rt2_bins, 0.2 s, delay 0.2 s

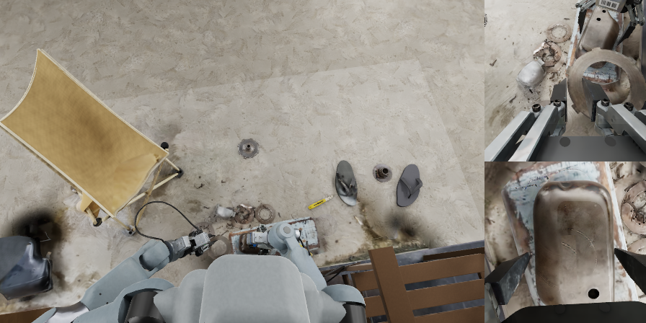R 218 -54 76, 0 24 -97, 100 2 0, 101. L 220 123 201, 29 -61 -74, -91 -42 0, 19. Camera 74 23 1561, 33 0 -94, 3 -100 1

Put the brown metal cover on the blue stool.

0 144 108 147 129 128 102 0 128 128 128 128 128 128 255
